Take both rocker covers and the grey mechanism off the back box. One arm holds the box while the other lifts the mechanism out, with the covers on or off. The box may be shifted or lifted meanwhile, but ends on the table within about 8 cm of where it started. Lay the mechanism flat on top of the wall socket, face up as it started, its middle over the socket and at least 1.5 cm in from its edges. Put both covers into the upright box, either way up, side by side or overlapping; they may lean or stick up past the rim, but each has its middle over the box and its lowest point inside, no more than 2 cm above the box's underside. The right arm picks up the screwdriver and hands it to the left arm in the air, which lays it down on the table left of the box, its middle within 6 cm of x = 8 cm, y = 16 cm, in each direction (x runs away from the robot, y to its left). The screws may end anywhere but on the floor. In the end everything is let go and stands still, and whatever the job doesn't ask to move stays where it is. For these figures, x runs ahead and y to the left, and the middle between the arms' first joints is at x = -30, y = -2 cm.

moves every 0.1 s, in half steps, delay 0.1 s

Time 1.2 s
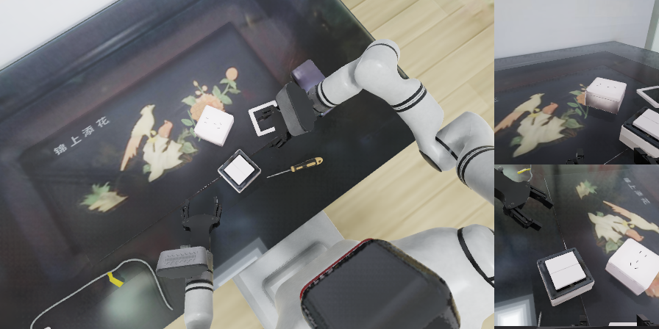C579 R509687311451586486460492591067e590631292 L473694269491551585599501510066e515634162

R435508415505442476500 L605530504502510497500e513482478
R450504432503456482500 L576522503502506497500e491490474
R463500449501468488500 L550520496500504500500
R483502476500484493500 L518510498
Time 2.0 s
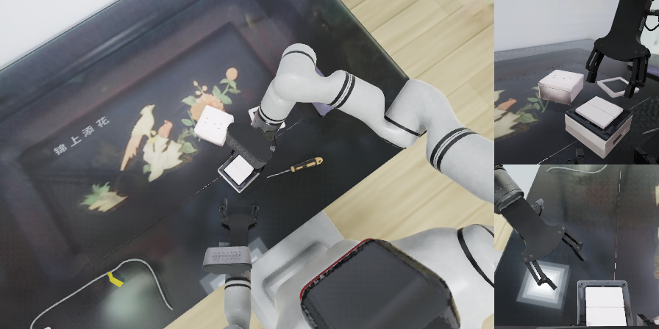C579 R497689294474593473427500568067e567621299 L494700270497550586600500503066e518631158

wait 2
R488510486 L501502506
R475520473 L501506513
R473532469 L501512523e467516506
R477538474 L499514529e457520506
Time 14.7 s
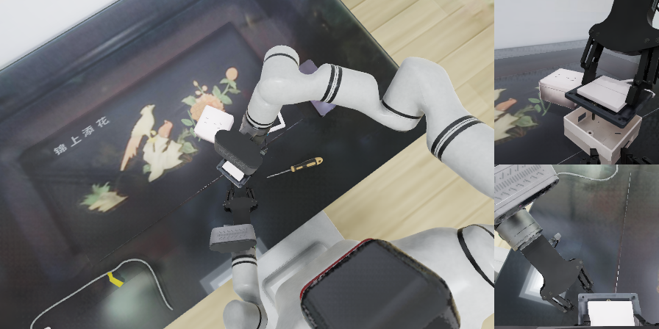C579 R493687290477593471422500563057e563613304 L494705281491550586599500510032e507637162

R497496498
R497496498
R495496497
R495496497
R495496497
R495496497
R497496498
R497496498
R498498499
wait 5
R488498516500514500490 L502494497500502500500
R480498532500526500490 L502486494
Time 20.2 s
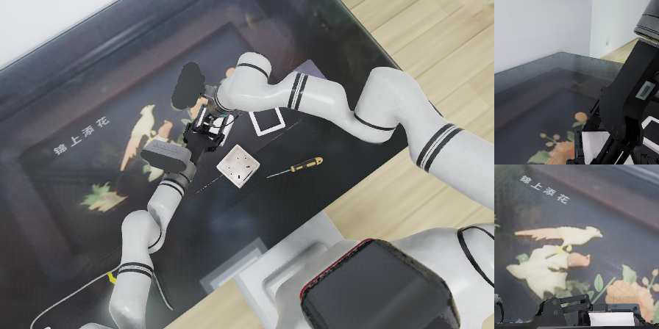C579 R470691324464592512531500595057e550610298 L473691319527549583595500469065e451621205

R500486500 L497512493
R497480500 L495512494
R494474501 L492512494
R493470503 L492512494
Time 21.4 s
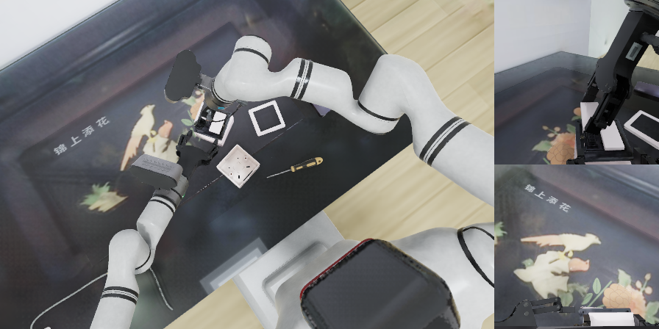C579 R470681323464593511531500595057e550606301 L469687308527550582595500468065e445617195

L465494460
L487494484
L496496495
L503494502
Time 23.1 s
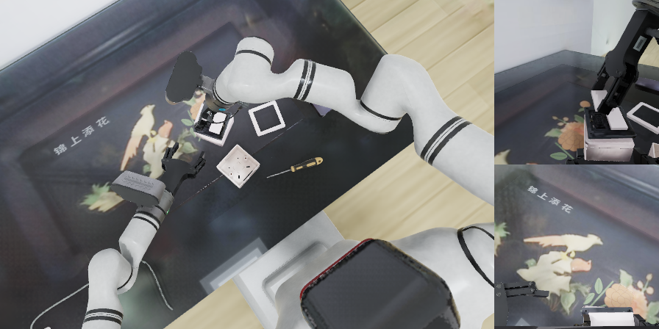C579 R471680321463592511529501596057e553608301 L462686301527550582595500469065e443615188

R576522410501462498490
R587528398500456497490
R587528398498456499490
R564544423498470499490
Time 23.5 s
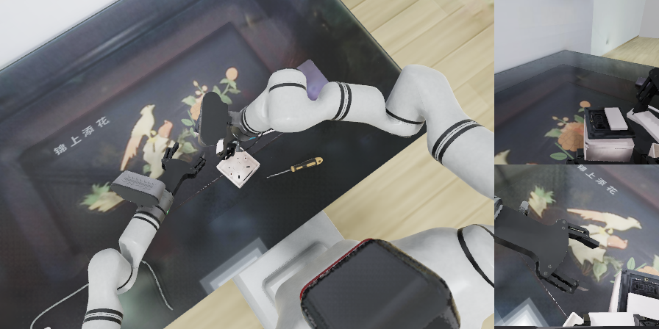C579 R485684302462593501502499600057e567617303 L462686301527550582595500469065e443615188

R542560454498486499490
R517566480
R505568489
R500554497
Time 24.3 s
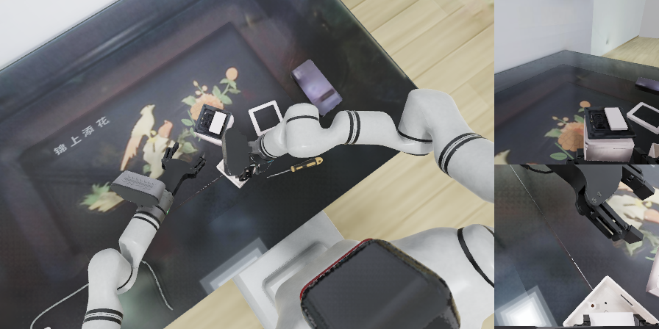C579 R492702294463593497491500600060e576626298 L462686301527550582595500469065e443615188

R498498496
R500476497
R500454497
R495426511500504500500
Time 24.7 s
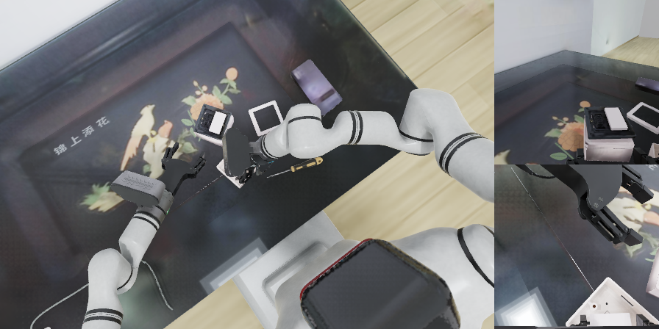C579 R492699293462593497492500600065e576625298 L462686301527550582595500469065e443615188

R493414520501508498500e478464531
R477434550503520500500 L511504513
R468462576503532500500 L521506525
R461486600500542500500 L539512542
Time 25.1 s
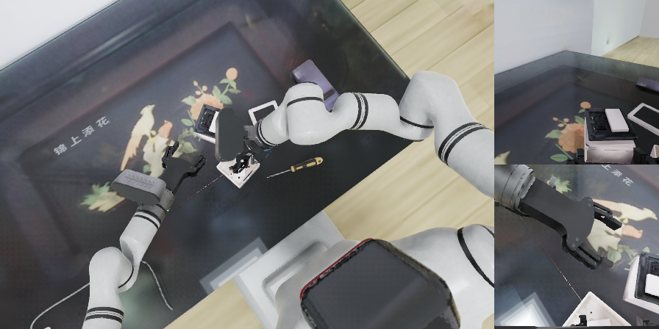C579 R489686300463593501504501600065e571619303 L463686302527550582595500469065e443616189

R454494607500544500500 L547516551
R462500581502530501500 L543512543
R470498550502514501500 L532508530500498500500
R485500521 L515506513
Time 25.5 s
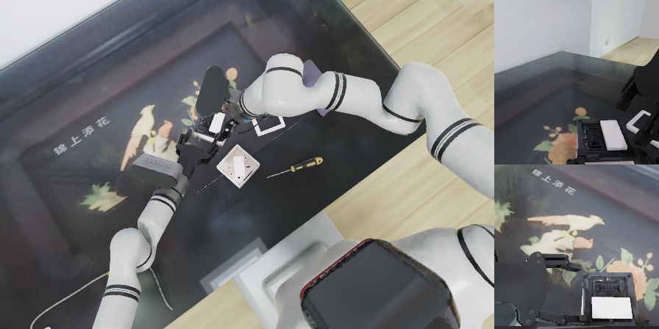C579 R482685319464593511529500596065e564615303 L470688311526550583595500469065e446618196

R492498504 L510504503
R497500498 L501504498
L501504498
L501504498
L501504498
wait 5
R485512504 L501502508
R470522508 L504502518
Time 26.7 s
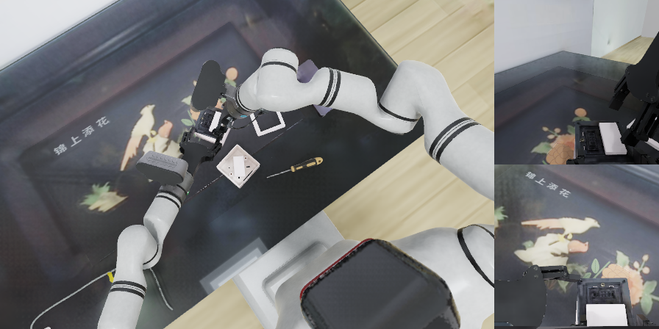C579 R480685321464593511530500595065e561614303 L472689312525550583595501470065e447619198

R472528505 L512500528
R480530501 L516500533
R494526498 L513502524
R498516499 L510504514
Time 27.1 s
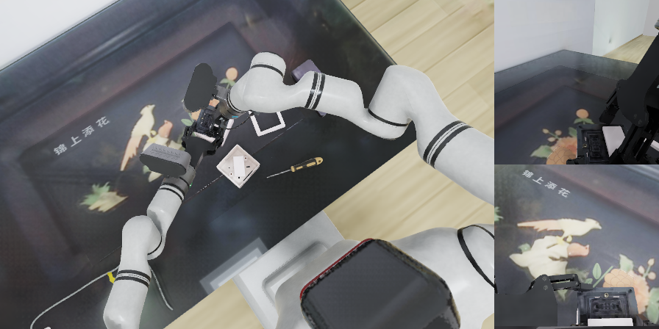C579 R476690322464593511530500595065e557613301 L473690317525551583596501470065e449620202

R500508500500500500460 L503506507
R503506502500500500460 L504504505
R502504497500500500460 L503508502
R504502498500500500460 L503512500
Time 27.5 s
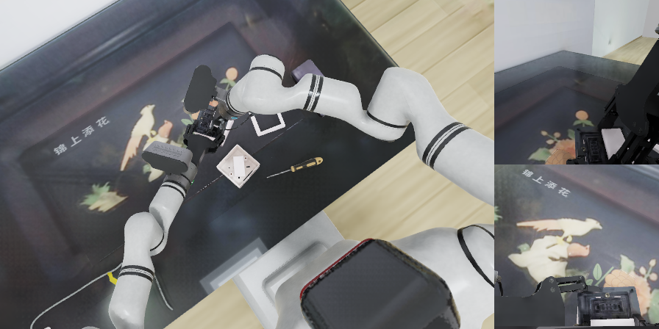C579 R475691322464592511530500595057e557614300 L473691318526550583595500470065e451621204

R504500498498500499460 L502512497
R501498498 L501512496
R501492498 L499510494
R500486497 L497510493
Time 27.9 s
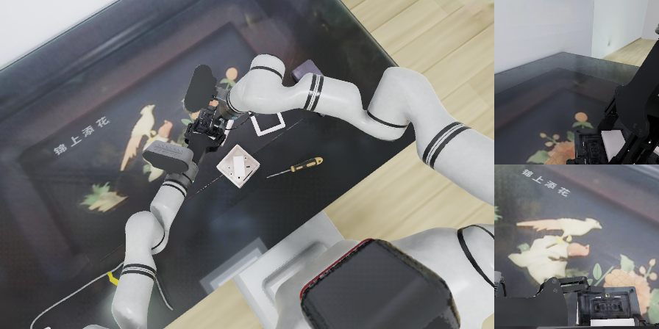C579 R476691322464593511530500595057e557613300 L474691319526549583595500470065e451622204

R497480498 L497512493
R496476499e501484513 L495512494
R494472501e502482514 L495512494
R501474506 L493512493
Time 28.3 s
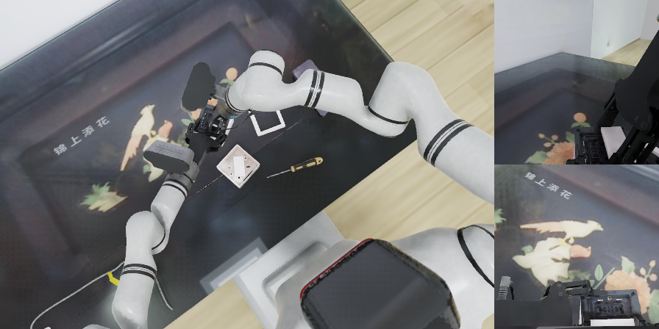C579 R475688321464593510530501595057e557612302 L475691319526549583595500470065e451622204

R502474504 L493496490
R502472501 L492480487
R500474503 L480476469
R500480503 L473478451
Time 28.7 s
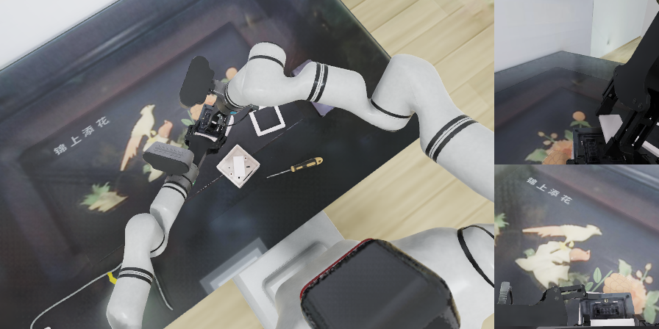C579 R475683321464593511530501595057e557609303 L475689317526550583595500470065e449620201

R502490504 L453492432
R502496501 L440494426
L445496443
L462496461
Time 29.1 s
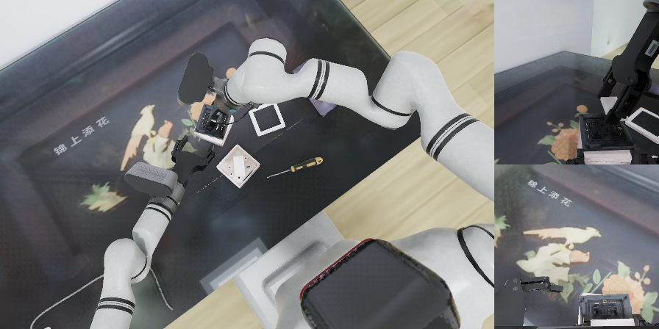C579 R475681322464593511530501595057e557608304 L466687304526550583595500470065e444617191

L484496481
L492498494
hold
L499496502
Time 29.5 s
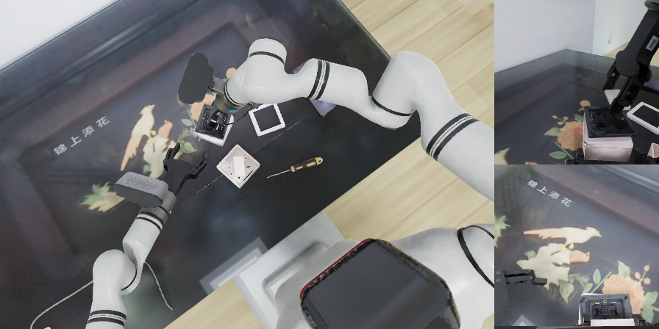C579 R475681322464593511530501595057e558609304 L463687301526550583595500470065e443616187

L499496502
L499496502
L499496502
L499496502
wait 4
R511504481500496500490
R521506461500490500490
R541516429501474498490
R554520406501462498490
R561530396498458499490
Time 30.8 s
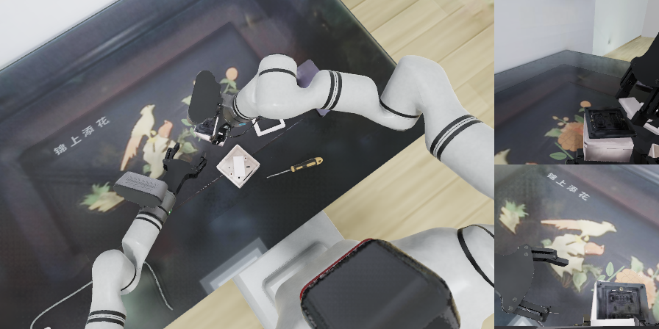C579 R480682311463593507517499599057e563613304 L463686301526550583595500470065e443616187

R559532400498458499490
R541548431498472499490
R523560460498486499490e527538475
R509564484e517536473
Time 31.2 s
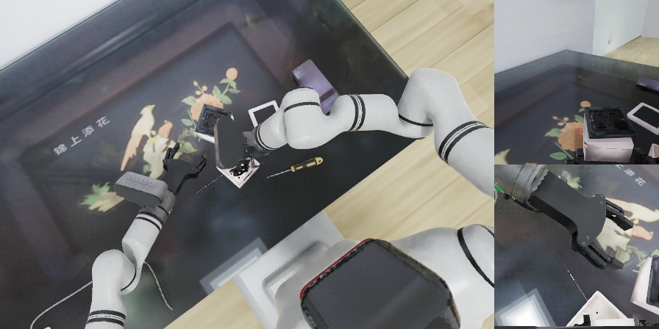C579 R490688295463593498493500600057e572619303 L463686301526550583595500470065e443616187

R501562488
R498548496
R498536496
R498518496499500502514
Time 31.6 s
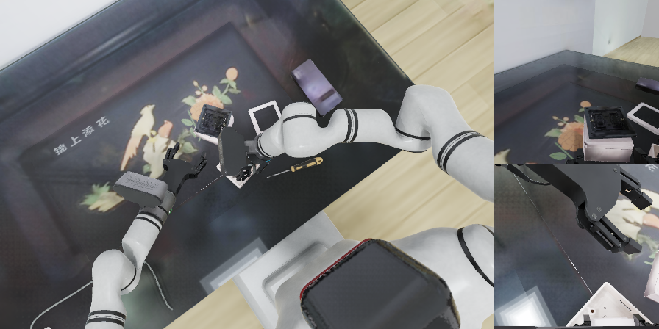C579 R491701294463593497491500600057e574625298 L463686301526550583595500470065e443616187

R500508497499500502510
R500500497499498502509
hold
R498474499
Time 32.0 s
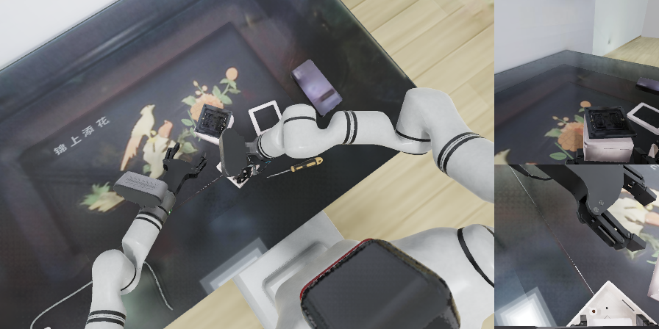C579 R491702293463593496491500600065e575625298 L463686301526550583595500470065e443616187

R498450499e495476524
R512432504e508472530
R530430506
R570460513502494501500
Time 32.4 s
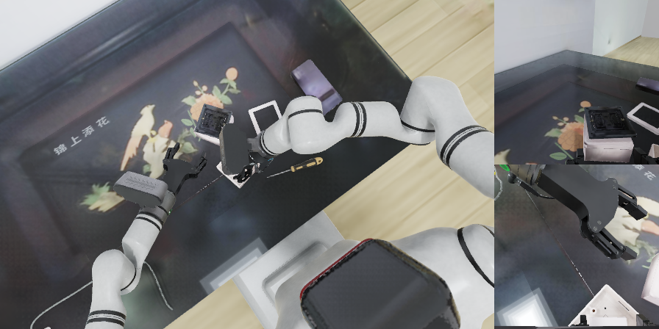C579 R492692293462592496491501600065e577622302 L463686301526550583595500470065e443616187

R602492516500488503500
R634516522498488503477
R641518522498486506477
R649522522498486506484
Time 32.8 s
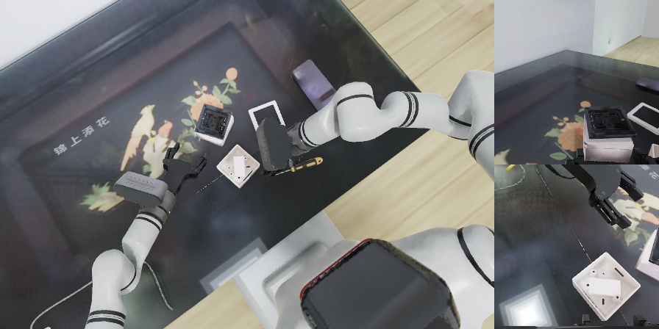C579 R512689295459591492480500598052e598620302 L463686301526550583595500470065e443616187

R649520522498486506500
R643520520497488505500e626460440
R637518518495492504500e602460435
R601514510496498502500
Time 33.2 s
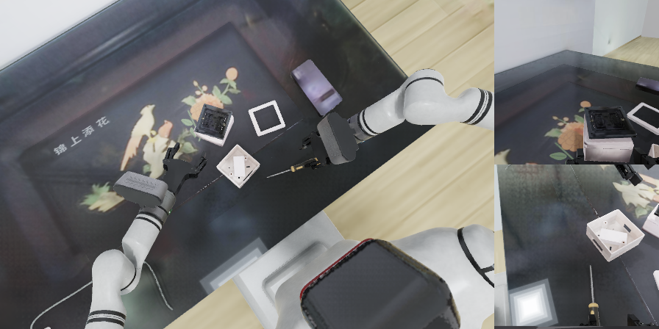C579 R540693299456589486467499594043e625613294 L463686301526550583595500470065e443616187

R570510508497500500500
R531502505
R511502505
hold
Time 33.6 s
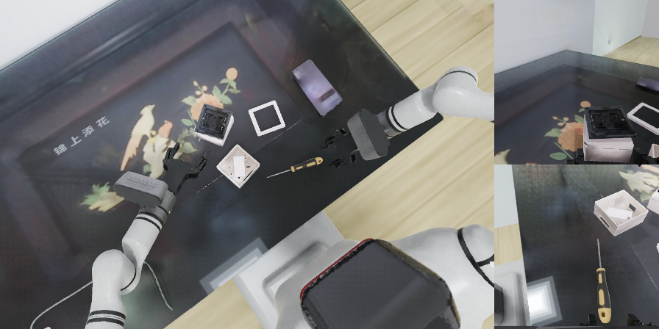C579 R552695300456588484465500594043e633609288 L463686301526550583595500470065e443616187

hold
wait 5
R487518494
R474536489500502500500
R466550483
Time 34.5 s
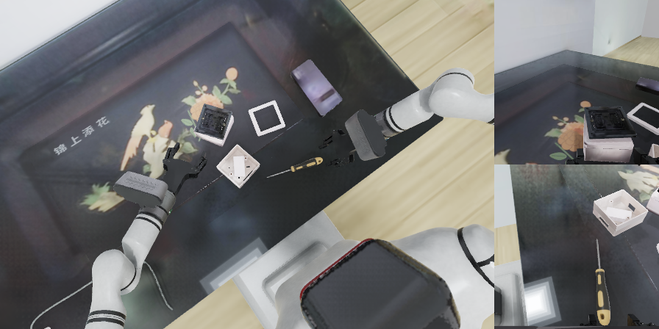C579 R551697300456588484466500594043e632611288 L463686301526550583595500470065e443616187

R463556486
R474544489
R481526492
R492512497500502500460
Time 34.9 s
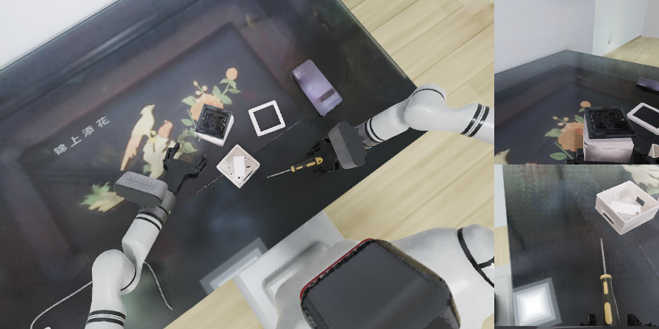C579 R545706298456588484467500594043e627618287 L463686301526550583595500470065e443616187

R497504498500502500460
R500500500500500500470
R501500498500500500484
R501500498500500500484
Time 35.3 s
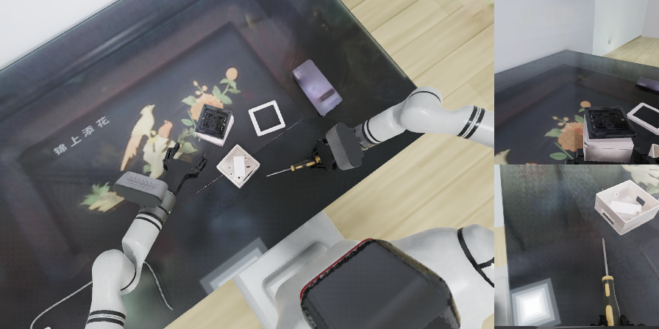C579 R544707297455588485467500594018e627619287 L463686301526550583595500470065e443616187

R501500498500500500484
R501492498
R501484498
R503478500
R504478501
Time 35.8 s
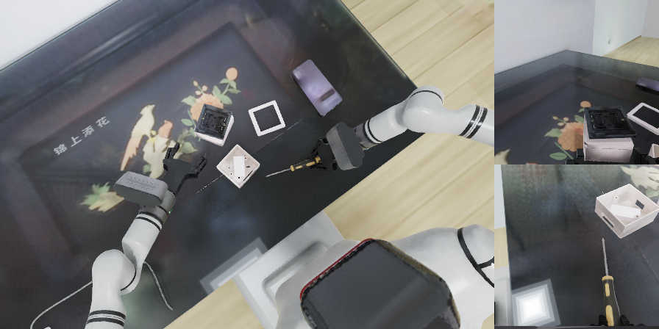C579 R544705297455588485467500594018e627618287 L463686301526550583595500470065e443616187

R504486501
R504496501
hold
hold
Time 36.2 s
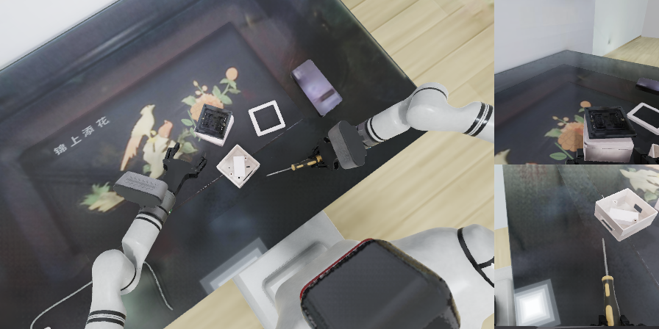C579 R544703297455588485467500594018e628617287 L463686301526550583595500470065e443615187

R501478498 L510498493498504499481
R500456497 L520494482497508500481
R485430497501492498490 L535490468496514502487
R475416494501486498490 L540488457494516505500
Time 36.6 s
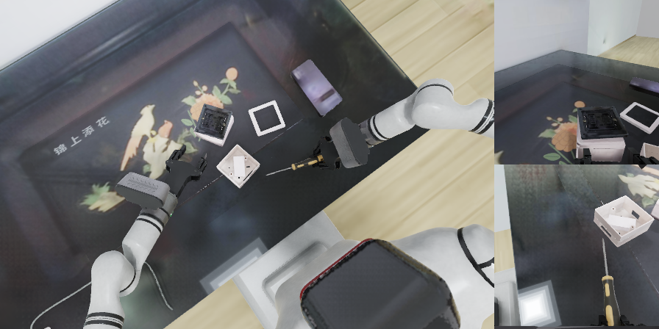C579 R543697296455588484467500594018e627615290 L466685298529551581594500466048e442613186

R437430492502472501490 L551484445491520506500
R413456485501462498490 L557482440491524506500
R382476480502452501490 L556480439491524506500
R370490476500446503490 L556480439491524506500
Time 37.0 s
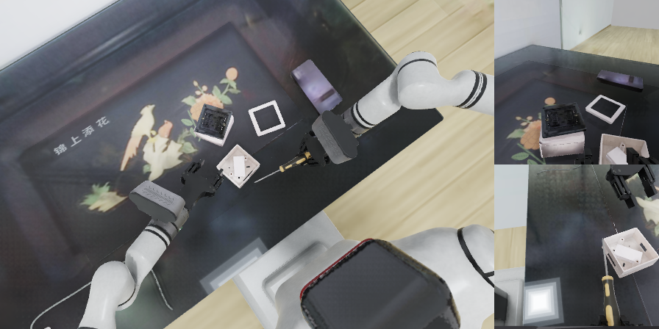C579 R530685295460589476448500586018e614611302 L479682287540556573588500452047e437604184

R371498475499452502490 L549484449493522507500
R378496472499458502490 L540486457494518505500
R411496476500472500490 L526490470497512505500
R438496480498484499490 L517494480498508503500
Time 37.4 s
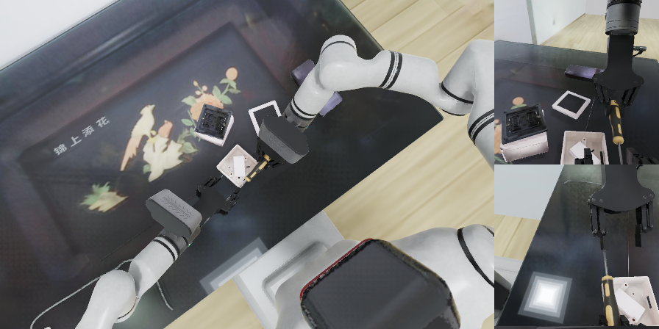C579 R507685291469588465425499566018e586611311 L489678277548561563580500440047e434595185

R474502489498492499490e461504492 L505500489
R490500493e487508494
hold
hold
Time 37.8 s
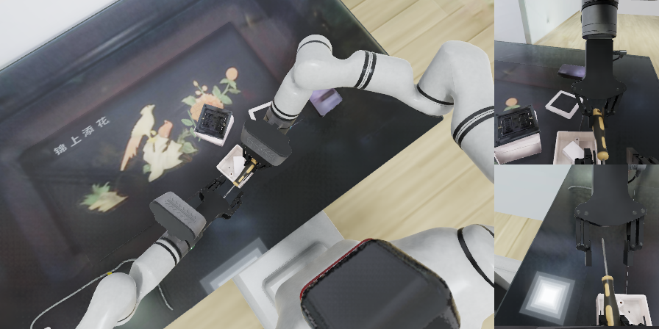C579 R501685289471588463421500562018e577611310 L491678276549562562578500438047e433593185

hold
L506512509
L512522521
L522526531
L528528532501504498500
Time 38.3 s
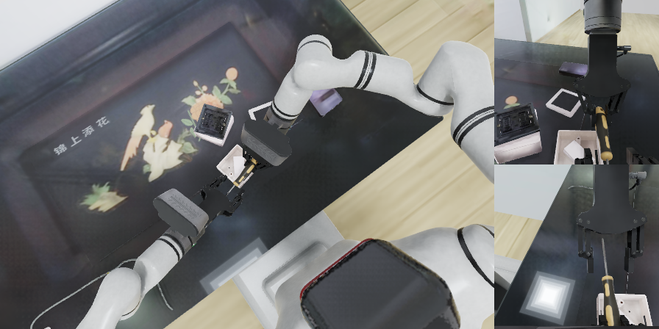C579 R501685289471588463421500562018e577611310 L491681278548562562579500438047e434596188

L524522525
L520514517
L511504508500502500460
L504500505500500500460
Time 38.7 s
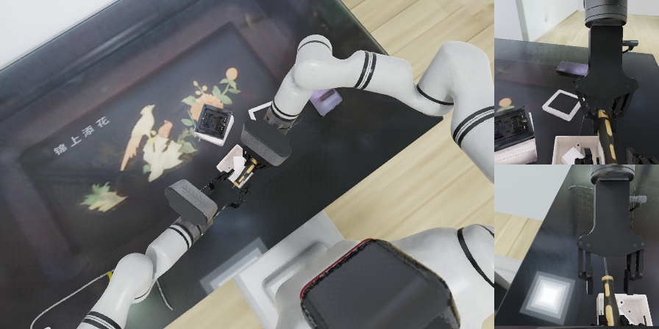C579 R501685289471588463421500562018e577611310 L495685282550562561577500437041e436600193

L500500503500500500465
L500500500500500500485
L500500500500500500486
L500500500500500500486
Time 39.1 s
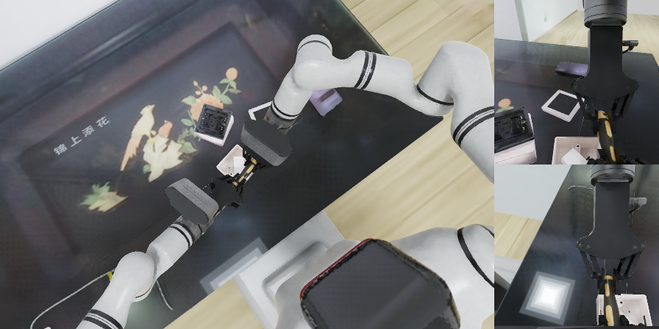C579 R501685289471588463421500562018e577611310 L495685282550562561577500437015e436600193

R502500501500500500529 L500500500500500500486
R502500501500500500529
R507480507500506500524 L493502500
R513462516500510500507 L484504498
R535452544502518501500 L459510495
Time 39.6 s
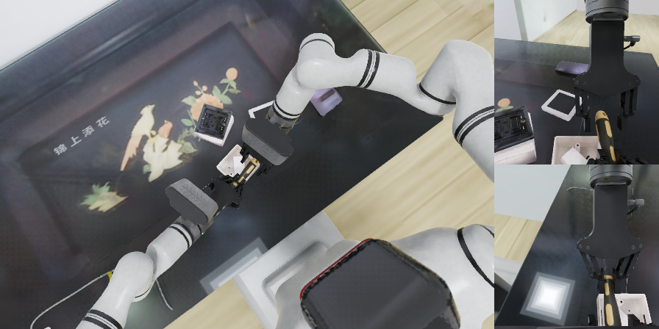C579 R502682290470588463423500564044e580610311 L495685282550562561577500436015e436601192

R555454564503522500500 L441514490500496500490
R574470582501526498500 L410524482500486500490
R577482584501526498500 L391528477498480499490
R565494568501522498500 L376534474498476499490
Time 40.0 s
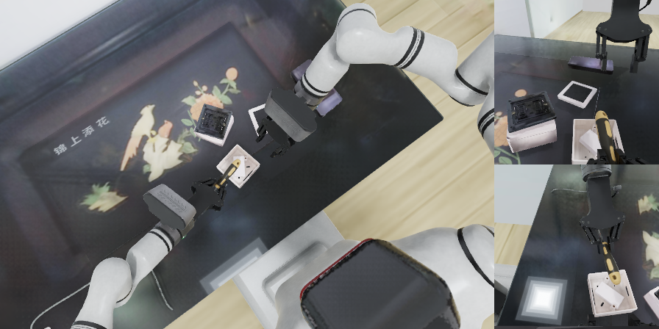C579 R513674302464588469433500575045e591607313 L480688280547562564580501441015e437603186

R545496544500514500500 L380532476498474499490e521534453
R521496519500506500500 L402544479500478497490
R506498509 L426556480500484497490
L466558488500490497490
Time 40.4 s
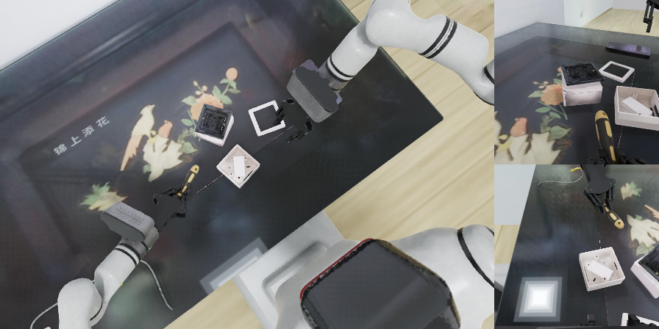C579 R520674310463588472440500580045e600605313 L456696276535562570589501454015e441610179

L490554500
L508540503
L508522506
L509504509502500497522
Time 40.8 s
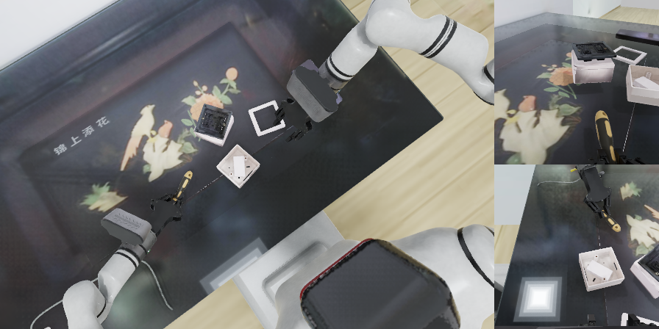C579 R520674310462588472440500580045e600605313 L453706274533563571590501457015e445617182

L503500507501498498522
L501496506501500498519
hold
hold
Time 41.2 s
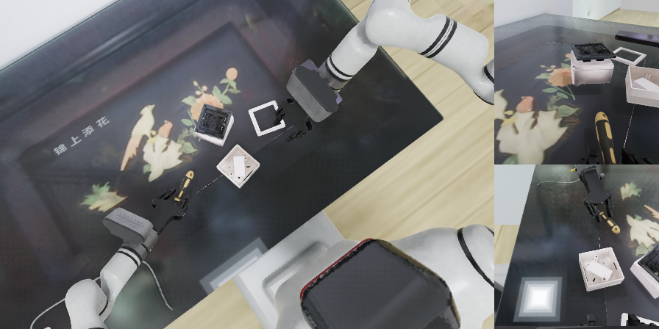C579 R520673310462588472440500580045e600605313 L453707274534562571590500457035e446618183

L502498504
hold
hold
hold
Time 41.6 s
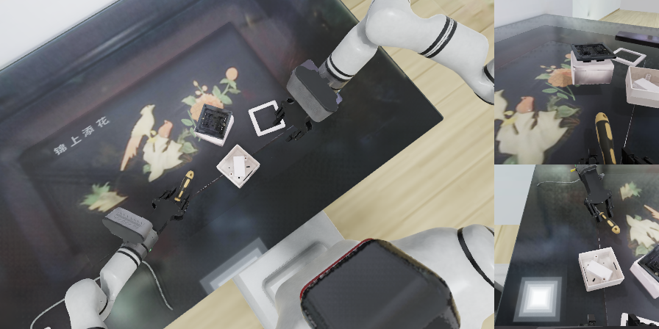C579 R520673310462588472440500580045e600605313 L453707275534562571590500457035e445618183

hold
L496478492
L493458483
L474438457
L465426438
L465440446
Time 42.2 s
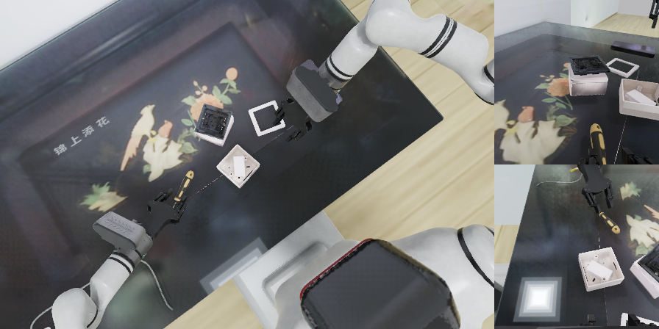C579 R520673310462588472440500580045e600605313 L453696271535560571590499456035e442612177

L471458458
L486480478
L493496490
L498502496
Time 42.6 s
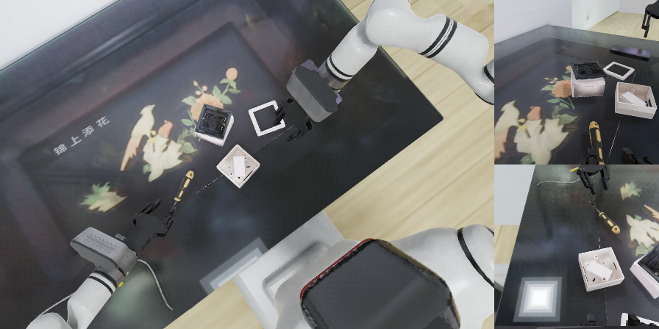C579 R520673310462588472440500580045e600605313 L449688265534561571590500457035e440604169

L500502497
hold
hold
L500502497
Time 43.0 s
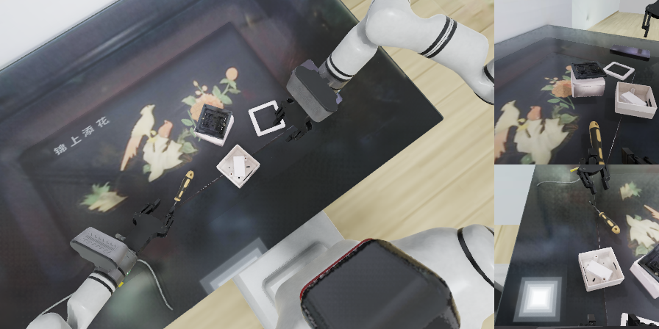C579 R520673310462588472440500580045e600605313 L448688265534561571590500457035e440604169

L500502497
hold
hold
hold
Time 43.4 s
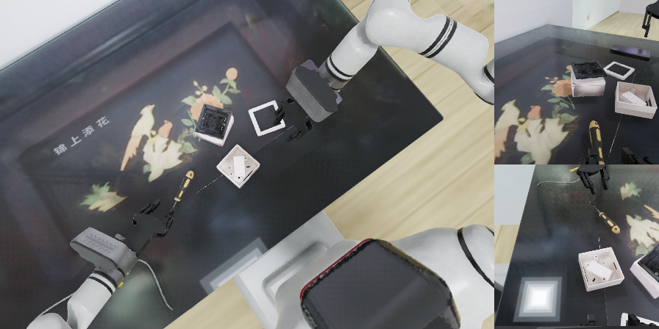C579 R520673310462588472440500580045e600605313 L448689265534561571590500457035e440604169

hold
hold
hold
hold
